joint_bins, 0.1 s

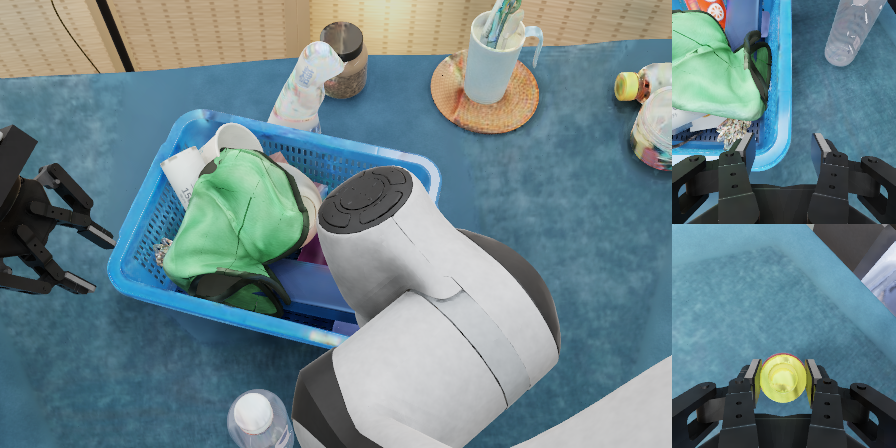R joints 14 2 16 -144 -11 123 121, 332 -100 113, -26 -32 -91, -78 62 0, 34. L joints -5 13 23 -124 -37 109 98, 477 285 164, -15 -56 -81, -97 24 1, 44. Camera 206 21 784, 46 0 -89, 1 -100 0

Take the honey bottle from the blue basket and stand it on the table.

127 128 129 128 128 128 128 1 128 128 128 128 128 127 128 133
